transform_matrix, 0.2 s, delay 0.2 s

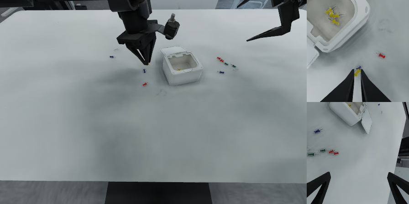R 606 -254 111, 13 74 -66, 61 47 64, 99. L 509 50 50, -10 -19 -98, -89 45 1, 11. Base. Camera 216 23 288, 51 1 -86, 1 -100 -1
right matrix: -0.784 0.607 0.130 0.606 0.485 0.467 0.740 -0.254 0.388 0.643 -0.660 0.111; gripper: 0.099
left matrix: -0.438 -0.893 -0.104 0.509 -0.873 0.450 -0.189 0.050 0.216 0.007 -0.976 0.050; gripper: 0.011
base: 0.000 0.000 0.000

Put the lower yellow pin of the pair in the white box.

right matrix: -0.784 0.607 0.129 0.606 0.484 0.467 0.740 -0.254 0.389 0.643 -0.660 0.111; gripper: 0.100
left matrix: -0.357 -0.929 -0.095 0.514 -0.906 0.370 -0.206 0.043 0.227 0.013 -0.974 0.067; gripper: 0.000
